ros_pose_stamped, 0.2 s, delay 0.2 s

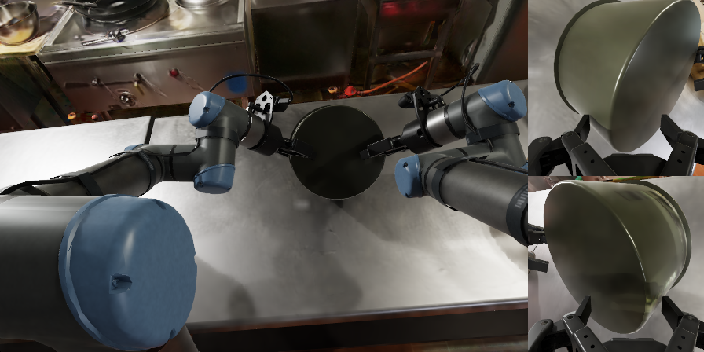R 562 -177 176, 27 60 -75, 50 -75 -42, 88. L 561 4 178, 27 -61 -75, -51 -75 43, 88. Camera -18 -7 827, 61 12 -78, 7 -99 -10
right_pose: {position: {x: 0.5615, y: -0.1765, z: 0.1755}, orientation: {x: -0.912, y: -0.211, z: -0.215, w: 0.280}}
right_gripper: {position: 0.0876}
left_pose: {position: {x: 0.5609, y: 0.0038, z: 0.1780}, orientation: {x: 0.909, y: -0.215, z: 0.214, w: 0.285}}
left_gripper: {position: 0.0876}

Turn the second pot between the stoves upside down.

right_pose: {position: {x: 0.5779, y: -0.1730, z: 0.1755}, orientation: {x: -0.920, y: -0.198, z: -0.164, w: 0.297}}
left_pose: {position: {x: 0.5778, y: 0.0004, z: 0.1779}, orientation: {x: 0.918, y: -0.203, z: 0.164, w: 0.298}}
